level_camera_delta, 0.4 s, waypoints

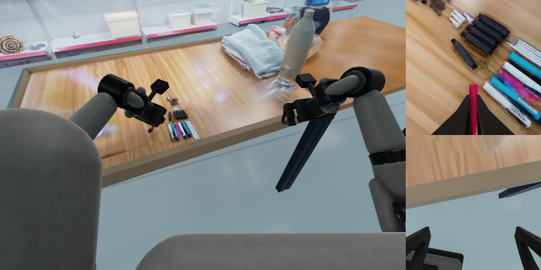R 306 431 491, -9 86 50, 98 -1 19, 89. L -146 466 523, 28 83 48, 86 1 -51, 7. Base. Camera 504, 0 72 70, 100 0 0

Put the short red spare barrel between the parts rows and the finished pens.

R500500500 L456501516496489501498 B500500500
